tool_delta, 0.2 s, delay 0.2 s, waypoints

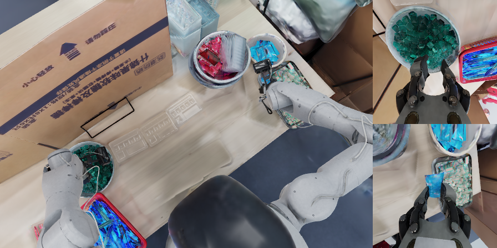R 351 1159 476, 4 85 53, 93 -22 28, 27. L -400 1183 100, 0 100 0, 45 0 -89, 29. Camera 1306, 0 97 25, 100 0 0

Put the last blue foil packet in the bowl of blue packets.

R545531535498502511473 L500499500500499500499
